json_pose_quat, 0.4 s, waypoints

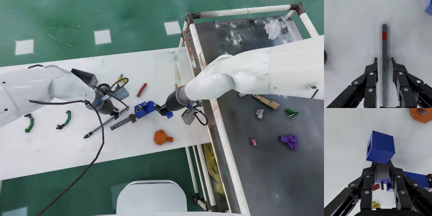R 375 -40 76, 10 29 -95, -75 65 12, 23. L 376 180 23, 11 -14 -98, -78 -62 0, 21. Camera 138 0 809, 32 -6 -95, -2 -100 5
{"right": {"position": [0.375, -0.040, 0.076], "rotation": [0.106, -0.404, 0.901, 0.116], "gripper": 0.023}, "left": {"position": [0.376, 0.180, 0.023], "rotation": [0.037, 0.897, -0.434, 0.081], "gripper": 0.021}}

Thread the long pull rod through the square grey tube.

{"right": {"rotation": [0.105, -0.405, 0.901, 0.116], "gripper": 0.000}, "left": {"position": [0.374, 0.178, 0.013], "rotation": [0.038, 0.895, -0.437, 0.081], "gripper": 0.000}}
